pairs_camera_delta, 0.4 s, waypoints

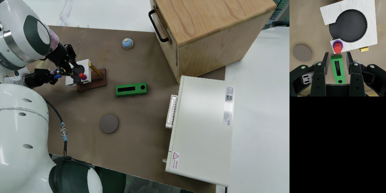R -301 -116 723, 18 36 91, 11 -93 35, 35. L -438 -115 845, 97 -22 -13, -20 -36 -91, 15. Camera 810, -18 -33 -93

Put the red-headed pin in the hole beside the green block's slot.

R: position x=+10 y=+20 z=+49 rotation rx=+0.8 ry=-0.5 rz=+0.0 grip=+1 | L: rotation rx=+0.1 ry=+0.0 rz=+0.0 grip=-15
